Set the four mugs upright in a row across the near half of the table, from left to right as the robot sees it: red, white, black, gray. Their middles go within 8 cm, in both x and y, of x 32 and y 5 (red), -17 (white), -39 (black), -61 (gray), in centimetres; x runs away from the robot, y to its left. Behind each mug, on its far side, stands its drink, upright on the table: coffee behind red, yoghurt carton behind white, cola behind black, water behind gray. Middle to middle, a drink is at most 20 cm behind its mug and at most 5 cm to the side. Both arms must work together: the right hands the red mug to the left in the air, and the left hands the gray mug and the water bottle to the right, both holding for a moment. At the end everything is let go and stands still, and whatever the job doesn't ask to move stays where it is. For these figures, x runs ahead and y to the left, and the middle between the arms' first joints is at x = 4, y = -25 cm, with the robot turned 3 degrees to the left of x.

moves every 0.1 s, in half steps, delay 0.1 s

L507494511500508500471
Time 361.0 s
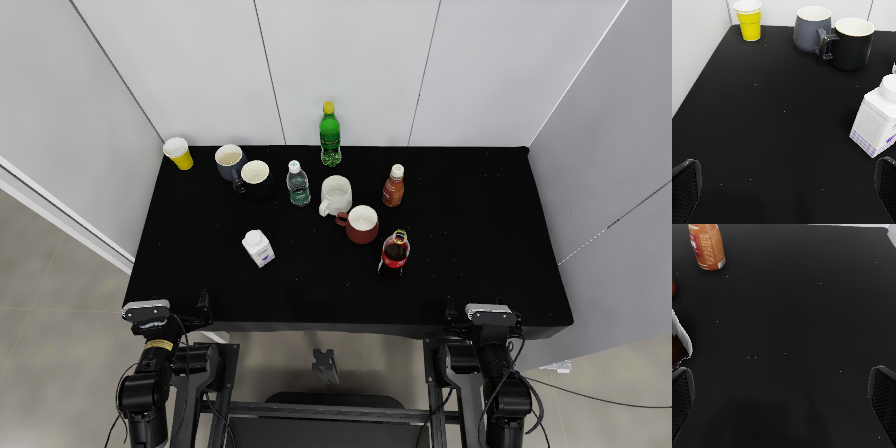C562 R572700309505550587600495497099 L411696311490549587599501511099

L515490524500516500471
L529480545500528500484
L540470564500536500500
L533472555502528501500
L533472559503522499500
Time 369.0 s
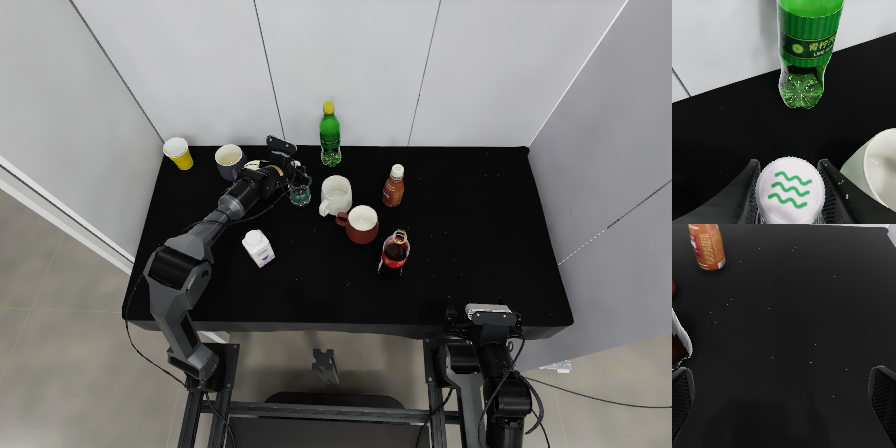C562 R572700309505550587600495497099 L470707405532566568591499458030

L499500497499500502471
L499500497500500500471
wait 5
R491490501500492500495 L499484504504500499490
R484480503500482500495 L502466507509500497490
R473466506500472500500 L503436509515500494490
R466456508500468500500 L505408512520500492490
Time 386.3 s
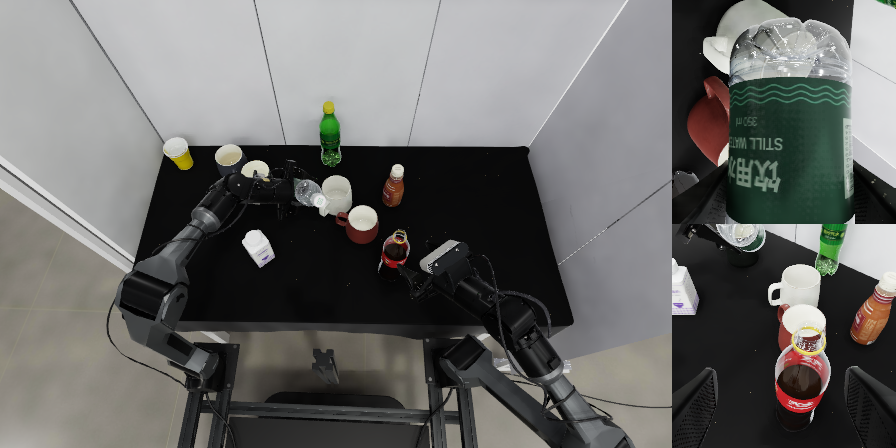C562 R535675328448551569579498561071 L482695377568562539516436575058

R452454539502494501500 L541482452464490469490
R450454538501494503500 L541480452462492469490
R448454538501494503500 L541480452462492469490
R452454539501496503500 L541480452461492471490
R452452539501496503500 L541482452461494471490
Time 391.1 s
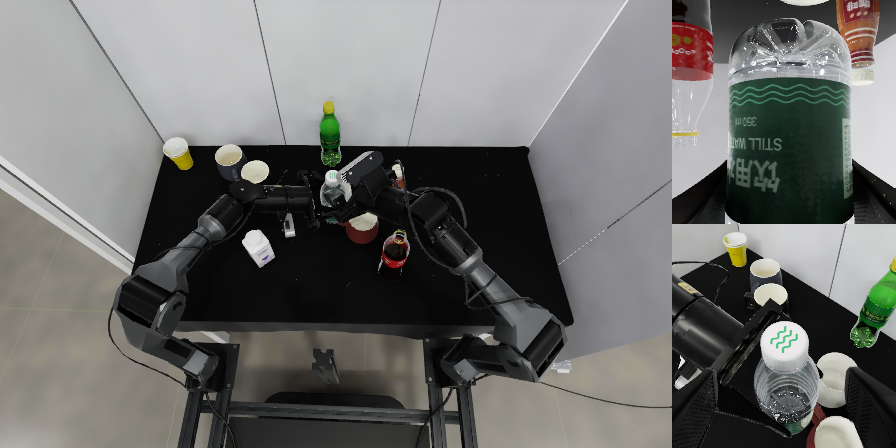C562 R499658358442553561573500569071 L499682363590538523477495597058

R476512530
R479508525
R483508520
R484506518
R486508518
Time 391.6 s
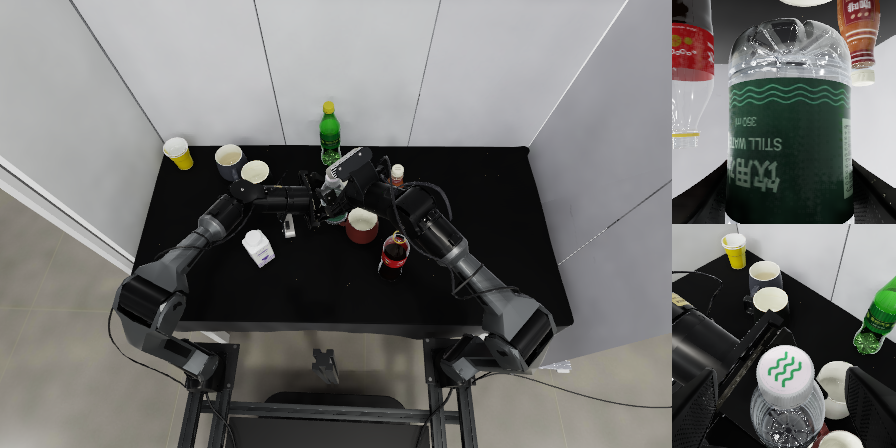C562 R495660361442553561573500569071 L499682363590538523477495597058

R486508518
R486508518
R489504513501502503460
R492502510501502503460
R496500507501502503460
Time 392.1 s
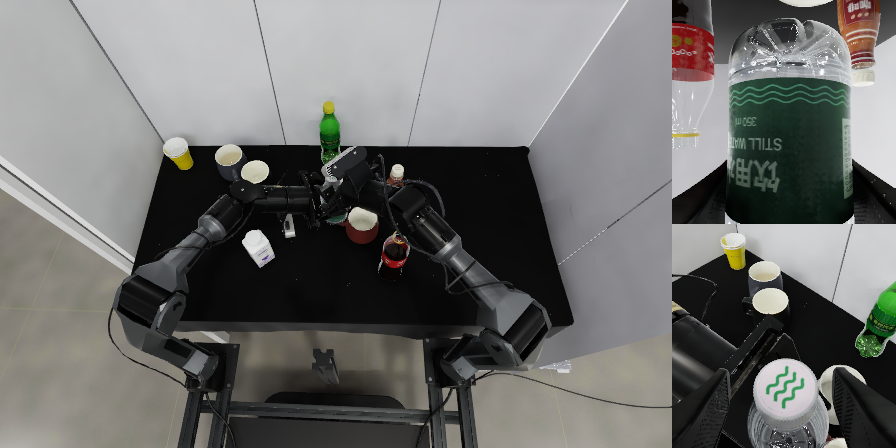C562 R493661363442553561573500569037 L499682363590538523477495597058

R496500507501502503463
R496500507501502503471
R496500507501502503472
R496500507501502503472
R496500507
R496500507
R496500507
R498500506
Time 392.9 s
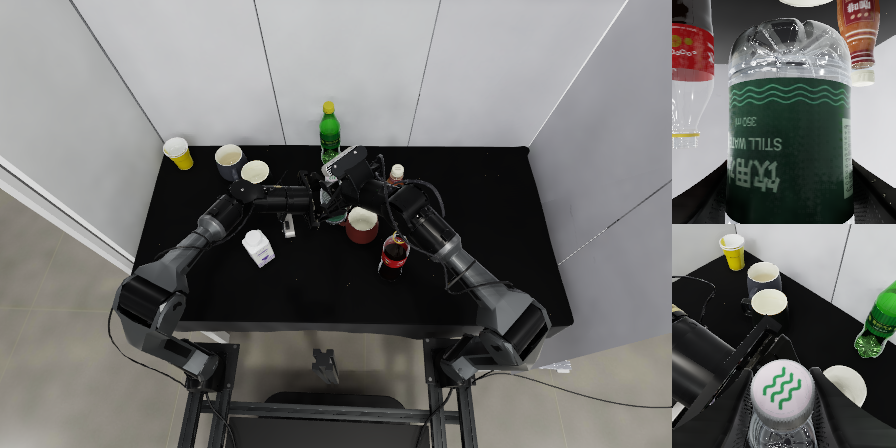C562 R493661364442553562573500568029 L499682363589538523477495597058

R498500506
R499500504
hold
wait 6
L503506497497502501535
L503514497497502503535
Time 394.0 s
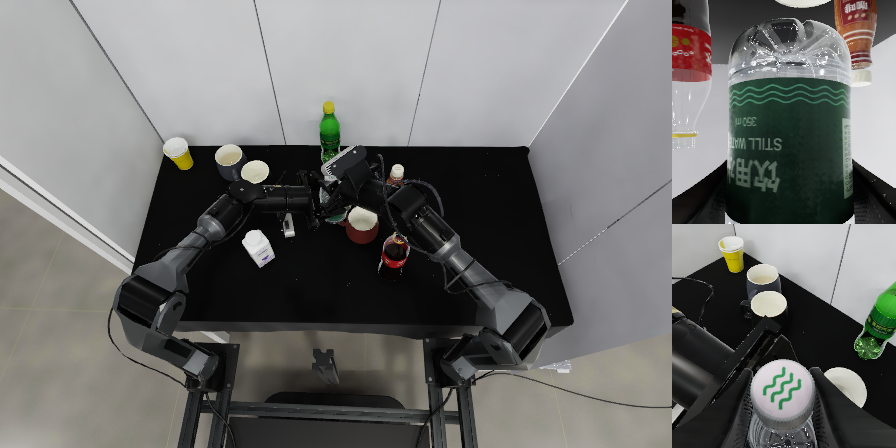C562 R493662364442553562573501568029 L499682363589538523477495597063

R501494498 L503520497496502505528
R507476492506498502490 L493532508493498508509
R512458489511498504490 L468530508493496508500
R513448485513498506490 L446526505492496510500
R515444486513498506490 L423516498495496509500
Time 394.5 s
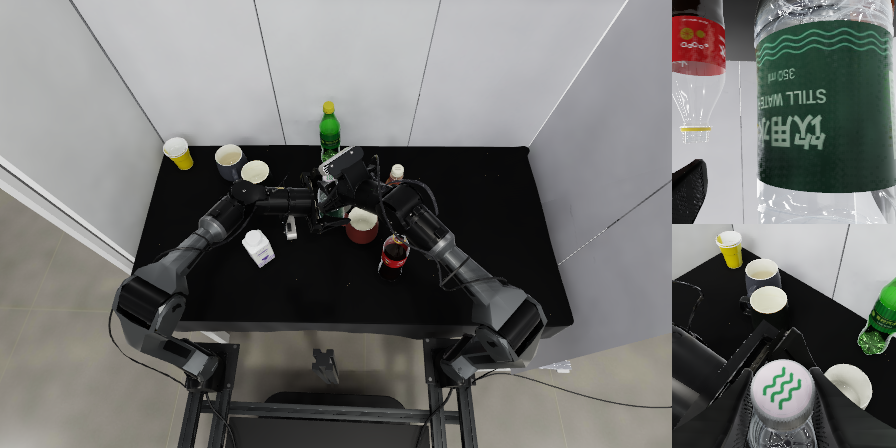C562 R492664365442553562574502567029 L499681360590538520480496598092

R515444486513498506490 L408508498495494509500
R513444485515498507490 L403502494496494507500
R513448485513498506490 L427508497496494507500
R523448488515500507490 L450520505508496513500
R533450490513502506490 L464528514522498522500
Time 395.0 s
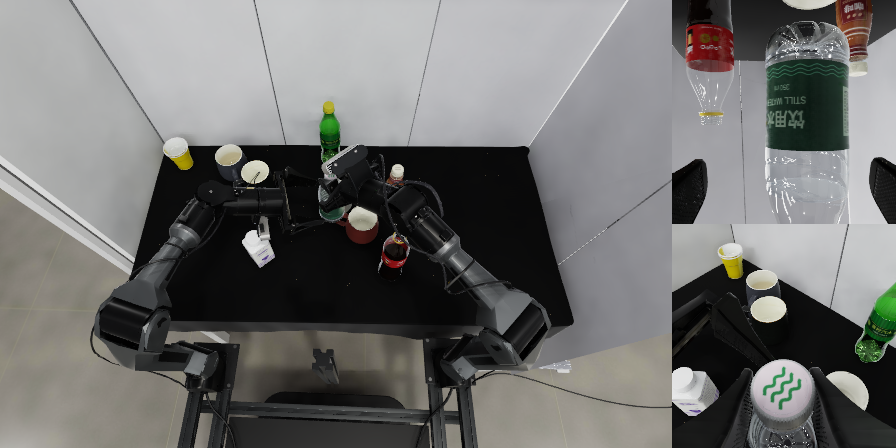C562 R493660364441550564574502567029 L486675357590538522479494597092

R558462498511508506490 L469532517529498526500
R580478507510514503490 L472532522531498527500
R591490513508518502490 L477530526530498524500
R567488507506512500490 L481530527531500527500
R544482500506506500490 L484528530537502529500
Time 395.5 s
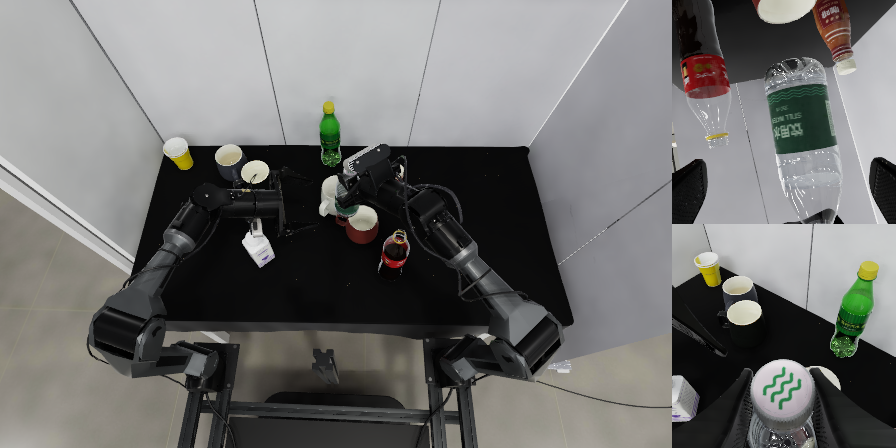C562 R504660367446548570580502560029 L484676357586543526484473595092

R551482500508510501490 L487526534541504530500
R572488505508514502490 L490520537543504531500
R564486504508514502490 L489520534532502523500
R569488508506516500490 L492520537531502523500
R573488507506518500490 L496522539534504526500
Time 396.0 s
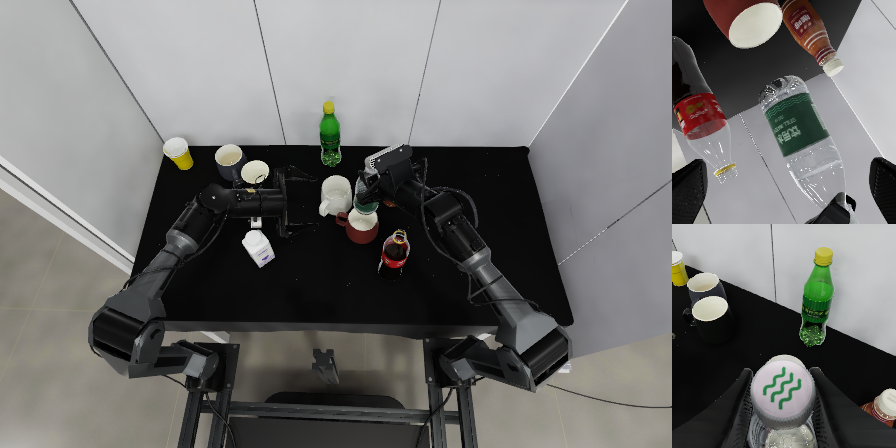C562 R516663370454548575586501551029 L484676359582548532497448585092

R562486503506514500490 L494522538529502522500
R570488506508516501490 L497528541528504524500
R577490508508518501490 L502534545531506527500
R565488506508514501490 L499534542526502523500
R567488507506516500490 L502534545527504526500
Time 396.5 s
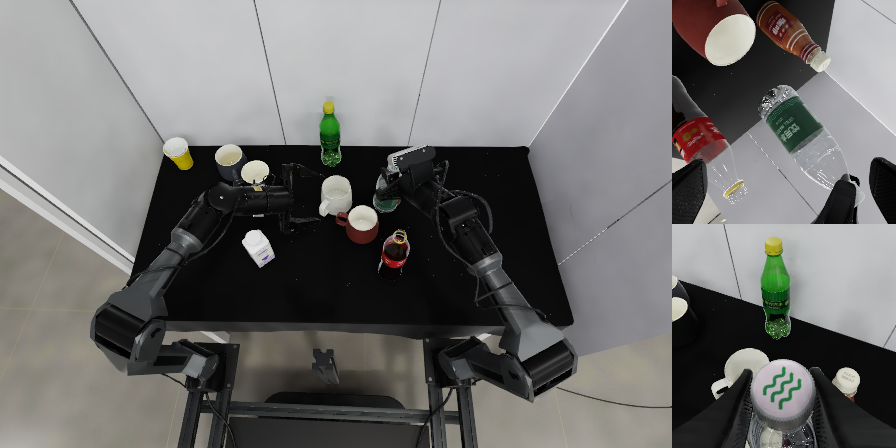C562 R530666374465548580592501539029 L487676361579550536511431572092

R572490506506518500490 L505534548531506527500
R560486503506514500490 L502532545526504523500
R564488504508516501490 L505534548528506524500
R572490506509518499490 L509536549531506527500
R558486504507514498490 L506534546526504523500
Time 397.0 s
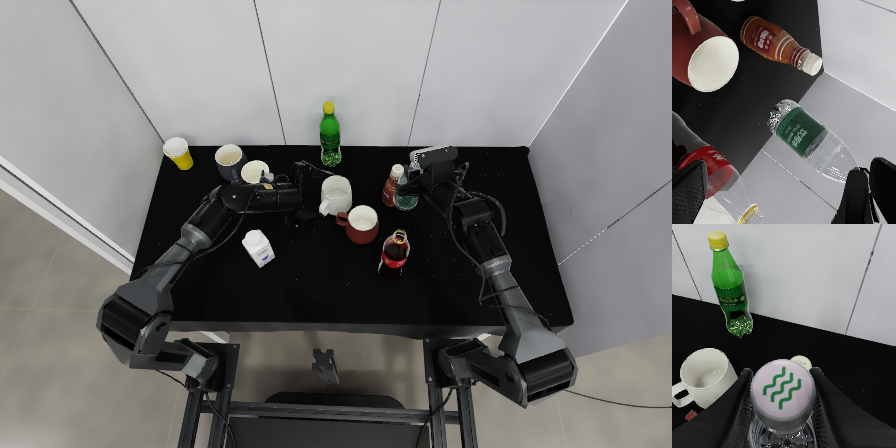C562 R542668376475548584596502528029 L491677364577551538523422558092

R563488506507516498490 L507534549530506524488
R571488508507518498490 L512534552534508526488
R561488505507516498490 L508534547528506524493
R563490506507516498490 L512536548530506524500
R570494510507518498490 L515536551534508526500
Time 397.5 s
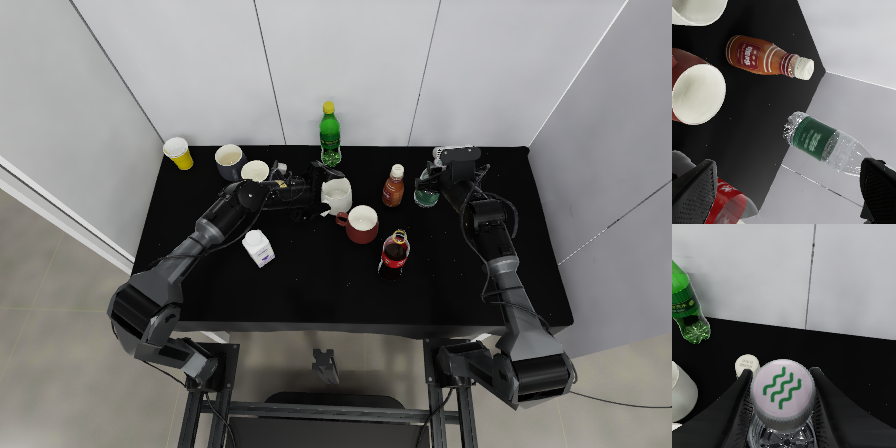C562 R555671379487548587599501514029 L496679368574552541537416540081

R559492507507514498490 L510534547529506522500
R562494510505516497490 L513536551530506524500
R567498513505518497490 L517536552533508528500
R556496510504514499490 L512534548528506524500
R558506510505514497490 L514538549530508524500
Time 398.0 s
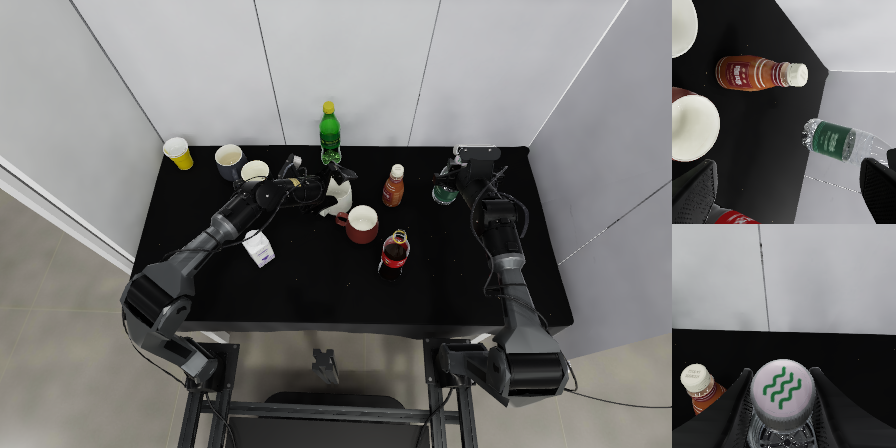C562 R569673383498547588600501501029 L502681372572553544550416520081

R561514512503516497490 L517538552534508526500
R549510510503512497490 L514536549531506523500
R546522509503510497490 L516538549532508523500
R548534509505510497490 L521540551536510526500
R535522507505508497490 L514534547529508522500
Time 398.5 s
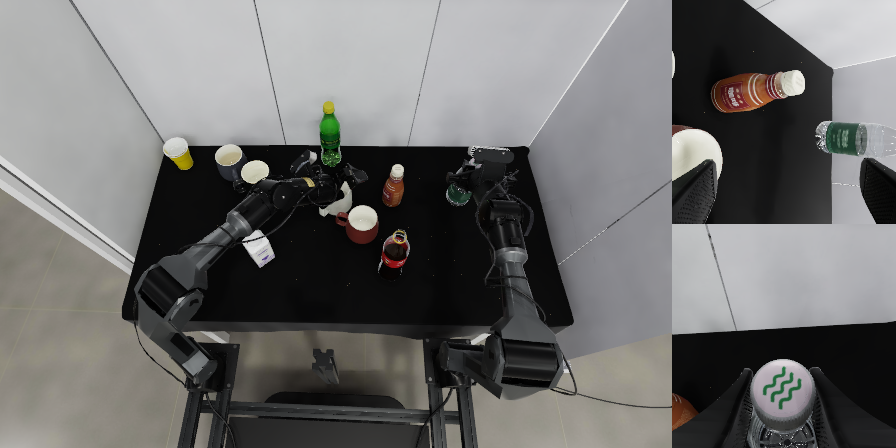C562 R579680385507547588600501491029 L507684375570553547560420500081

R529532507505506497490 L514538547532508523500
R525542508505506497490 L517540550536510524500
R519530506506504496490 L513536544531506521500
R515540505505502497490 L515540545532508523500
R511546504506502496490 L518542548534510526500
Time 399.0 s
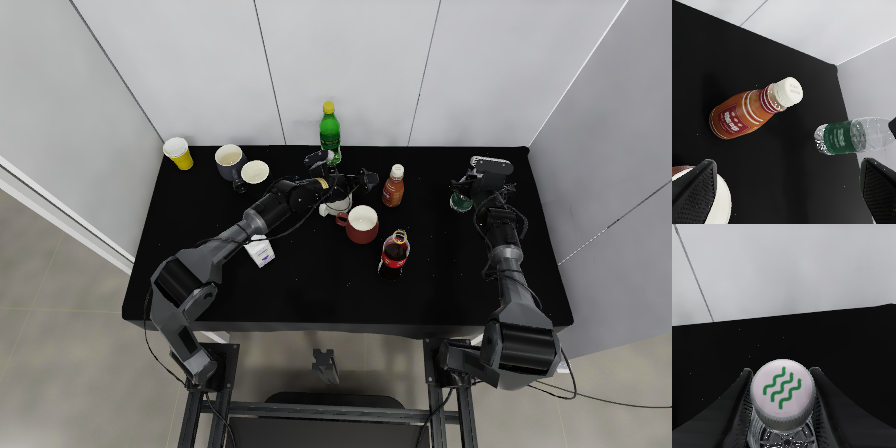C562 R585693387511548587599502486029 L513688379569552551569431478081

R510532503506500496490 L513536544531508523500
R505542497497500497490 L514540542531508523500
R502548492490500499490 L514540542532508525500
R501546490487500500490 L514538542531506523500
R502526492492500499490 L515544543536508526500
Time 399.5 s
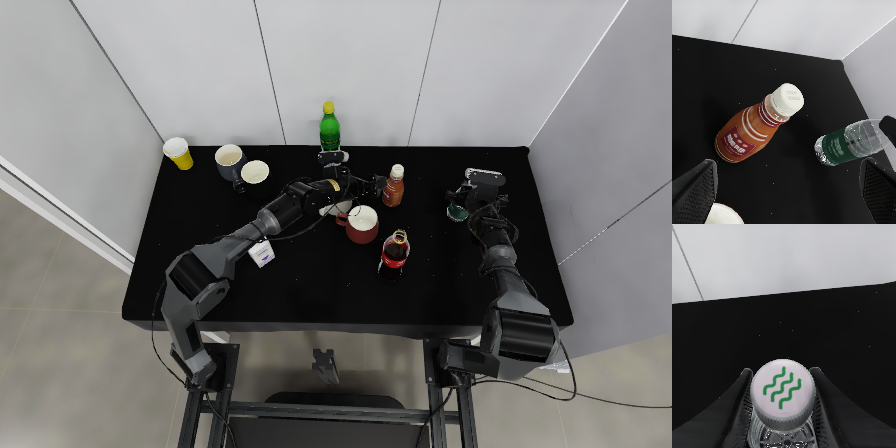C562 R585706387512552585599502486029 L519693383567551554574446460081

R503502497 L519548546539512528500
R502502494 L523554545543516531500
R502502494 L523556545544518533500
R502504494 L514544536532512523500
R502504494 L510542535531512523500
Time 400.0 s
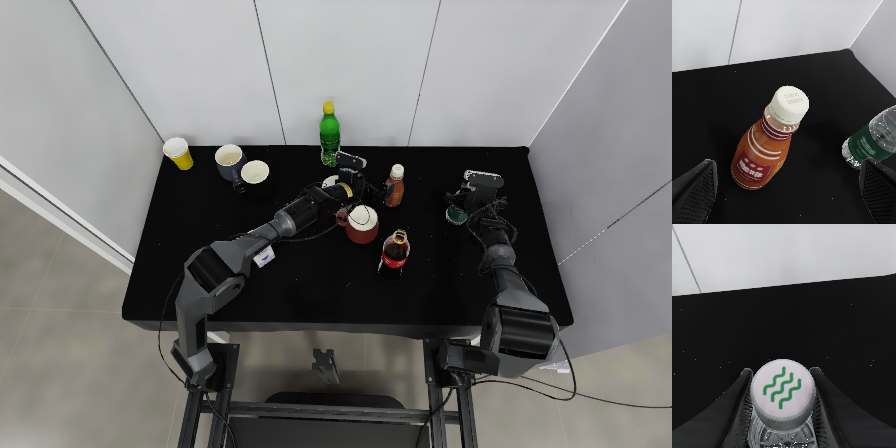C562 R585706387512551585599502485029 L525700387565550558575470442081

R502502494 L508540532529512520500
R502504494 L508542532529512520500
R502504494 L503536528522508516500
R502504494 L500532525518508514500
R502502494 L498530525517506512500
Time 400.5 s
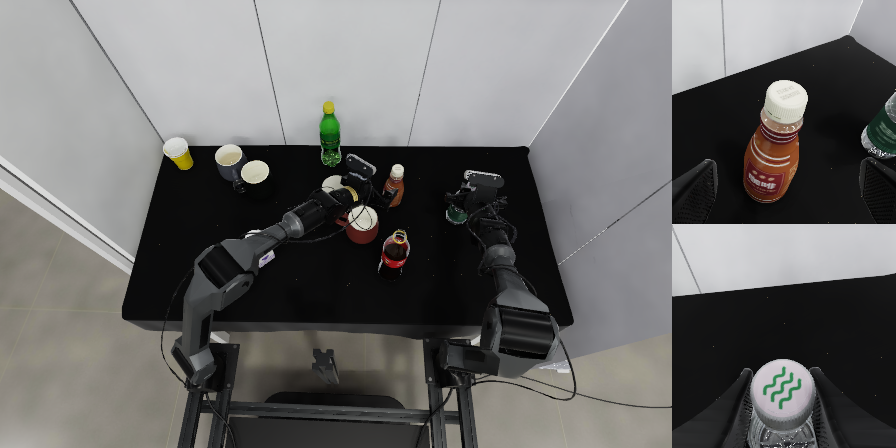C562 R585706387512551585599502485029 L527704388565548559572485433081

R502504494 L500532525519506513500
R502504494 L500534525517506512500
R502504494 L500538525518508514500
R502502494 L498536525517506514500
R502502494 L497528522512504508500
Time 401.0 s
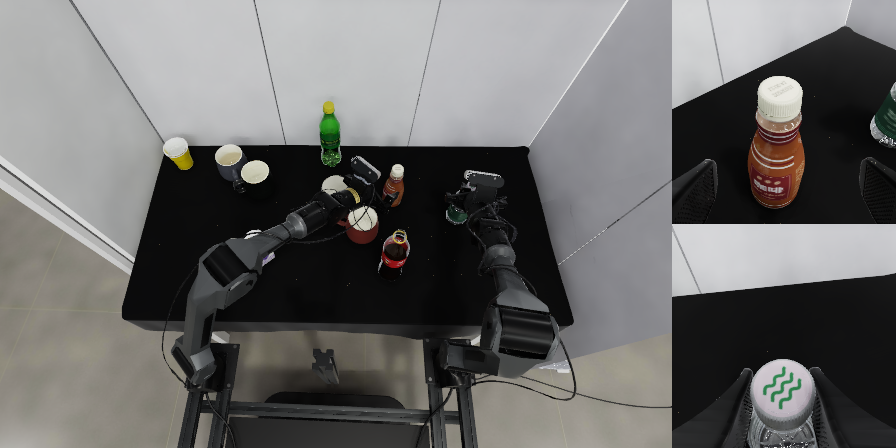C562 R585706387512551585599502485029 L529707389565548559568496427081

R502504494 L493522521507500504500
R502504494 L493520521507500504500
R502502494 L491520520506498502500
R502502494 L491520520
R502504494 L491520520
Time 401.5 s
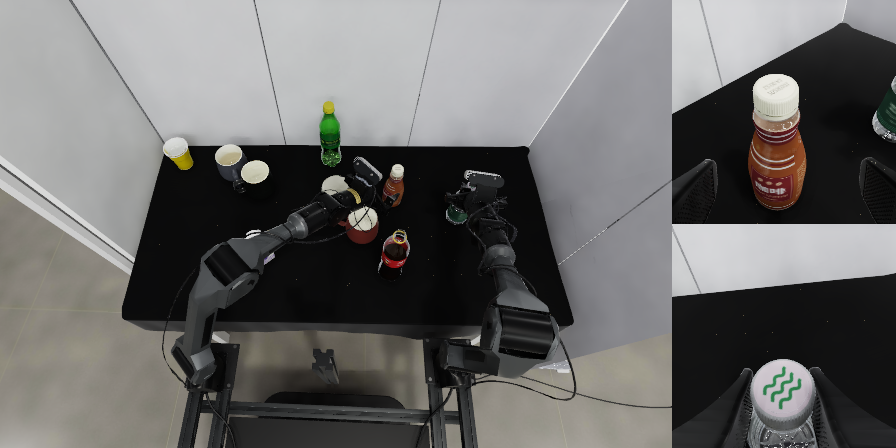C562 R585706387512551585599502485029 L529707389566547559568498426081

R502504494 L491522520
R502504494 L489524520
R502502494 L489524520
R502504494 L489524520
R502504494 L489524520
R502502494 L489524520
R502502494 L490522518
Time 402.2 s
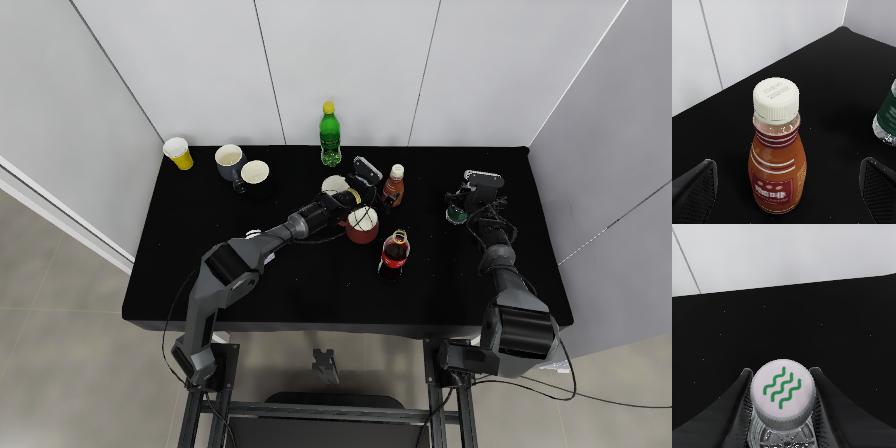C562 R585706387512551585599502485029 L530708390566546559568498426081

R502504494 L489518513
R502504494 L493512508
R502504494 L494506506
R502504494 L494506504
R502502494 L494506504
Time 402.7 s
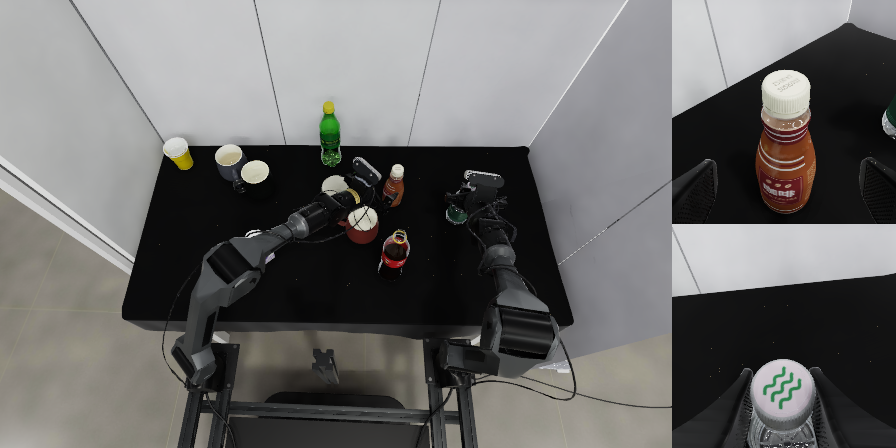C562 R585706387512551585599502485029 L529709391565546560568500427081

R502502494 L494506504
R502504494 L494504504
R502502494 L496504505
R502504494 L494506504
R502504494 L494506504
R502502494 L496504505
R502504494 L496504505
R502504494 L494504504
R502498494497498497537 L500492506
R502496494497498497537 L503480509503500499500
R502496494497498497529 L521496526
R502496494496498499510 L533514536
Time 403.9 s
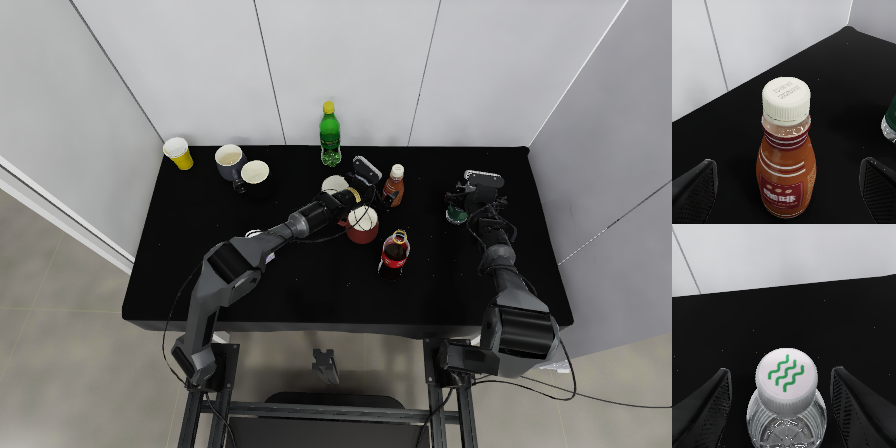C562 R585706387512551585599501486064 L530707393566544561568500427081

R502496494 L531528535
R502498494 L526532530
R502498492 L523524526
R501498492 L521516526
R500498494 L518512523
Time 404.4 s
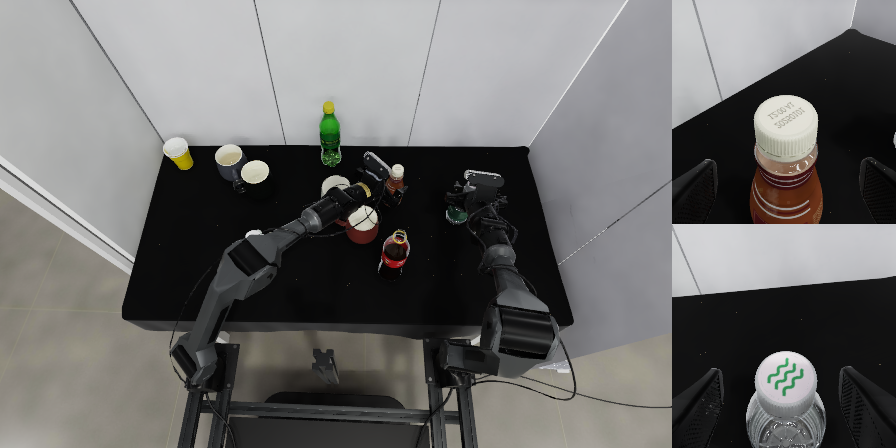C562 R585705387512551585599501486065 L536712398566544561568500426081

R500500494 L513512517
R500500494 L508510513
R500500494 L508510513
R500500494 L508508513
R500500494 L508508513
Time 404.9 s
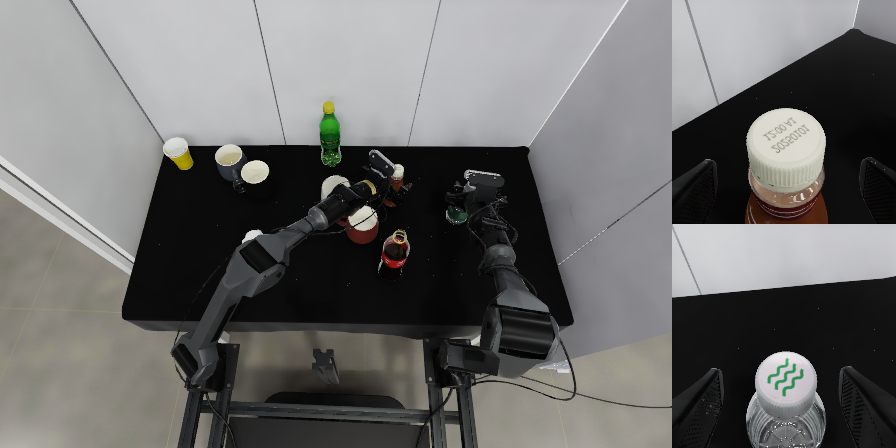C562 R585705387512551585599501486065 L540714402566544561568500426081

R500500494 L507508511
R500500494 L502506507499500502460
R500500494 L499504504499500502460
R500500494 L497502503499500502460
R500500494 L497500503498498499460
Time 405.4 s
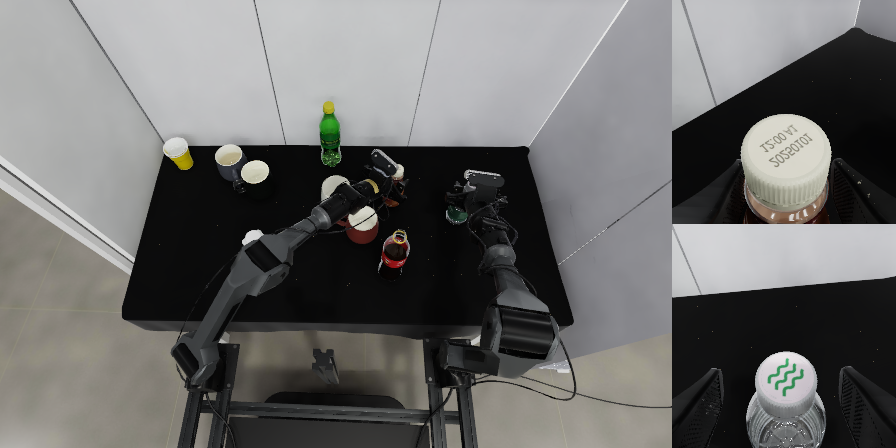C562 R585705387512551585599501486065 L541715403566545561568500426042

R500500494 L497500503500498500464
R500500494 L497500503500500500465
R500500494 L497500501500500500465
R500500494
R500500494
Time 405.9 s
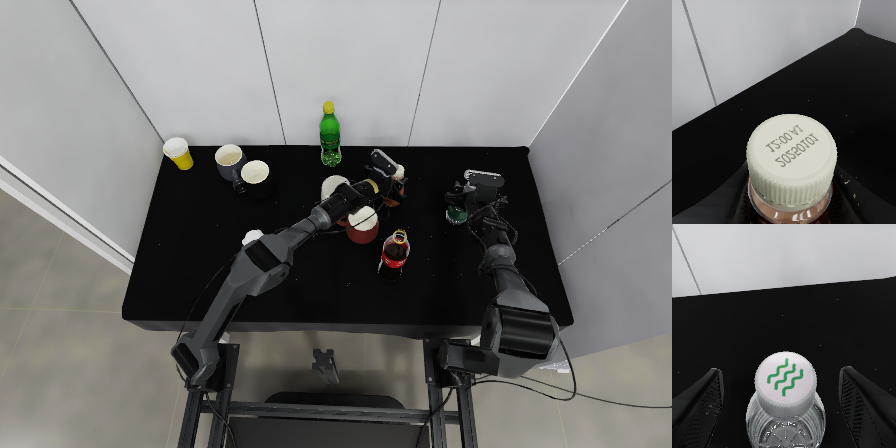C562 R585705387512551585599501486065 L541715403566545561568500427036

R500500494 L497502503
R500500494
R500500494
R500500494
R500500494 L497500503
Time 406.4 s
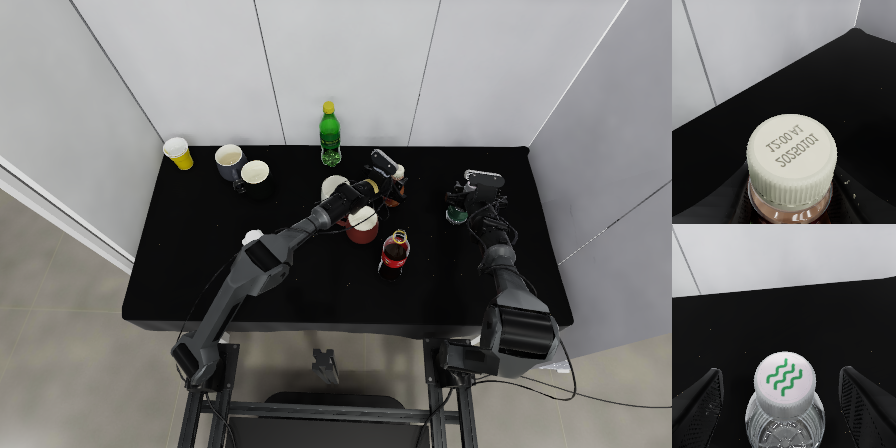C562 R585705387512551585599501486065 L541715403566545561568500427036

R498500493
R498500493
R498500493
R498500493
R498500493
